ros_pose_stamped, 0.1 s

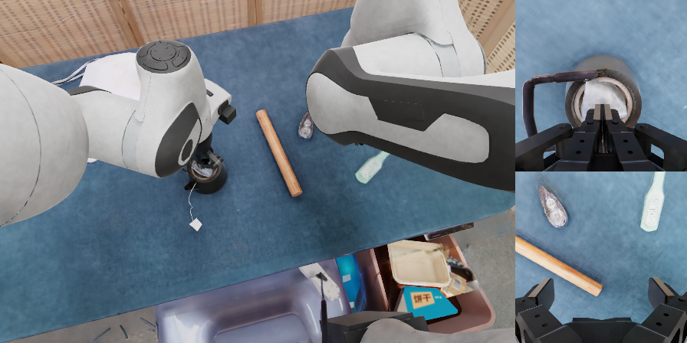R 422 -209 202, 0 0 -100, -74 -67 0, 85. L 455 66 84, -1 0 -100, -74 -67 0, 1. Camera 140 5 747, 37 -8 -92, -19 -98 1
right_pose: {position: {x: 0.4215, y: -0.2092, z: 0.2024}, orientation: {x: -0.915, y: 0.404, z: 0.000, w: 0.002}}
right_gripper: {position: 0.0848}
left_pose: {position: {x: 0.4545, y: 0.0658, z: 0.0843}, orientation: {x: -0.913, y: 0.407, z: 0.005, w: 0.000}}
left_gripper: {position: 0.0011}

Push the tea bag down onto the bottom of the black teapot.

right_pose: {position: {x: 0.4213, y: -0.2091, z: 0.2025}, orientation: {x: -0.915, y: 0.404, z: 0.000, w: 0.002}}
right_gripper: {position: 0.0847}
left_pose: {position: {x: 0.4548, y: 0.0651, z: 0.0722}, orientation: {x: -0.915, y: 0.404, z: 0.005, w: 0.000}}
left_gripper: {position: 0.0002}
